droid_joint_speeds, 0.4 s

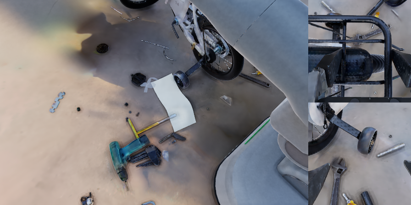R joints -115 52 58 95 30 0 -38, 288 -451 218, 73 31 -61, 38 -92 -2, 101. L joints -39 -86 91 -84 -90 30 26, 382 -219 380, -17 -50 -85, -98 7 16, 67. Camera 109 472 956, 35 -29 -89, -65 -76 0

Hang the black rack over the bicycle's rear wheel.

[0.00, 0.00, 0.00, 0.00, 0.00, 0.00, 0.00, 0.00, 0.01, 0.02, 0.00, -0.01, 0.00, -0.03, -0.02, 0.12]
